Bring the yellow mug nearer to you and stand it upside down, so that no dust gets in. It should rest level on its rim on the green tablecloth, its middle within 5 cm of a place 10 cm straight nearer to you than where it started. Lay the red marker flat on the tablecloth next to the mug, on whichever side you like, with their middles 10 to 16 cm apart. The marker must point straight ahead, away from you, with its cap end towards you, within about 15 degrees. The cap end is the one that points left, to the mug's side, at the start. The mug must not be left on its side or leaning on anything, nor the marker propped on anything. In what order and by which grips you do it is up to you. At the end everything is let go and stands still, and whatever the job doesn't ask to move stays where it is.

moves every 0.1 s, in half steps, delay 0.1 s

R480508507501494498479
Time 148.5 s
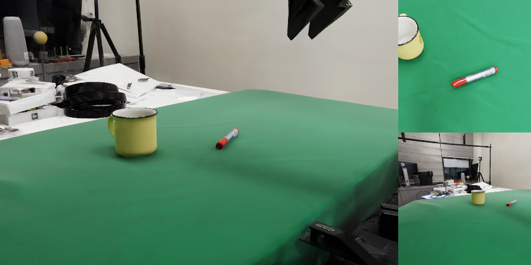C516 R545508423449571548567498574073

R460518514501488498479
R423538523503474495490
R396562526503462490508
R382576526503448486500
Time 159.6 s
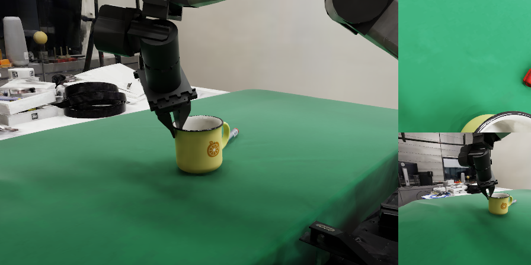C516 R492551414502578563593475528007

R500500509504504505493
R501502510503504504493
R501502510502504505493
R501500510500504504493
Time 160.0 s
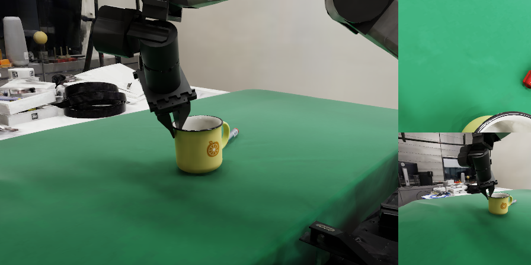C516 R492551414502577564593475528007

R501500507500504504493
R499502506
R501500507
R500502504
R500502504500504504540
R500502504501504503540
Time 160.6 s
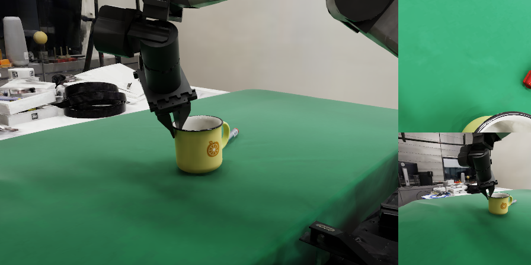C516 R492551414501577564593475528010

R500500504501504503540
R498496503501502503539
R501496503499502502521
R501496503499500502510
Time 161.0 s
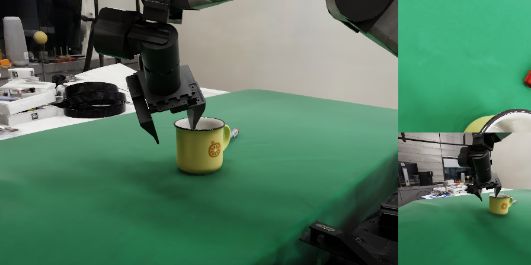C516 R492552414501577564593476526070

R501496503
R501494503
R498490503
R497466480
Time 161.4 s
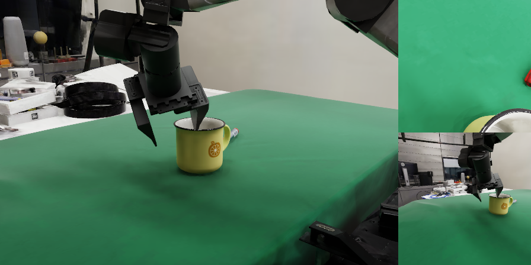C516 R492552415502577564594476526075

R497440457
R497424457502496505500
R489424462504494514500
R508432477502470517500
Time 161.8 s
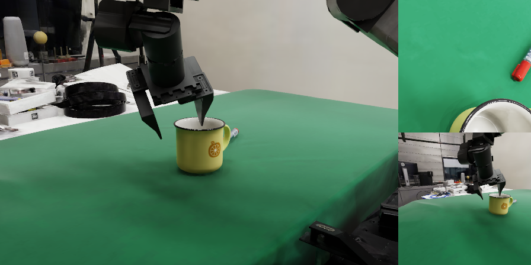C516 R494547411504577563593474526075

R526430494500450521500
R551430508498432515500
R565438518499422506500
R571460529501416503500
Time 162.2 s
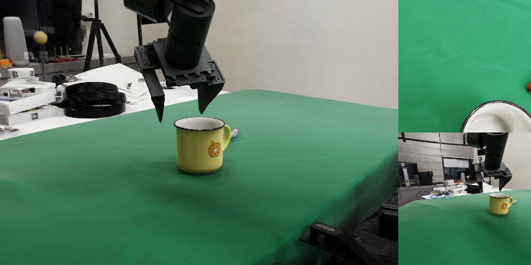C516 R495539411476575562589491545075

R569478528501412498500
R566488521501408498500
R558488519500406504500
R552488518501406510500
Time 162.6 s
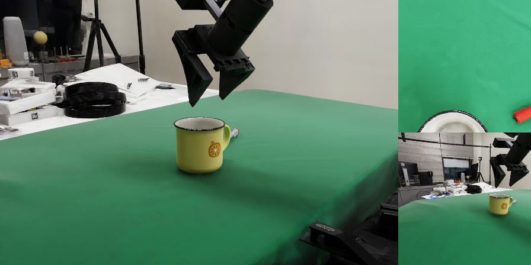C516 R505536420452573548567496574075

R546488517501404514500
R540492511502402517500
R535494508503402520500
R529496505504402525500
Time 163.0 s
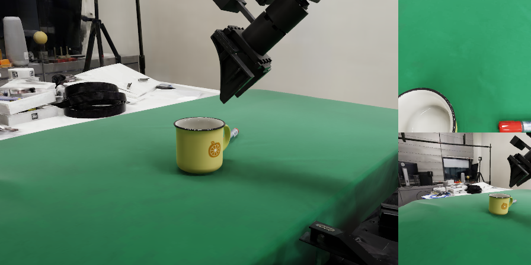C516 R514536427433570524535501594075

R528500504503402527500
R521516503503402527500
R509520509506402531500
R493522512509404537500
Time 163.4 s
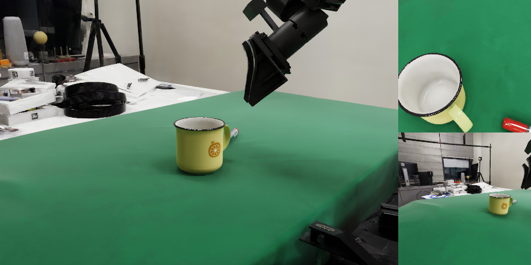C516 R522540428425566489494510599075

R481522517514408545500
R468526516519422547500
R462528518525436546500
R465514517525458537500
